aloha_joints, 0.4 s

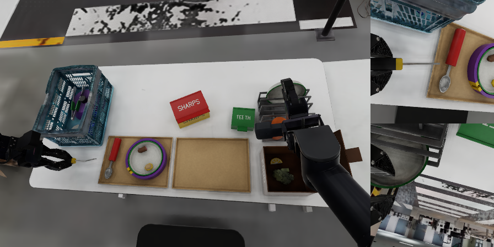R joints -18 -55 43 -81 39 16 -6, 590 -422 145, 93 1 -35, 34 23 91, 30. L joints -82 73 -124 -82 34 -4 -43, 351 392 72, 1 -42 -91, -99 -16 7, 20. Camera 143 -205 858, 41 16 -90, 4 -99 -16
[-1.423, 1.278, -2.167, -1.436, 0.589, -0.071, -0.756, 0.21, -0.307, -0.955, 0.749, -1.412, 0.674, 0.276, -0.096, 0.31]

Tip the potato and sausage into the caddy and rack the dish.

[-1.480, 1.326, -2.171, -1.663, 0.653, 0.213, -0.725, 0.00, -0.162, -1.066, 0.705, -1.648, 0.623, 0.404, -0.081, 0.31]
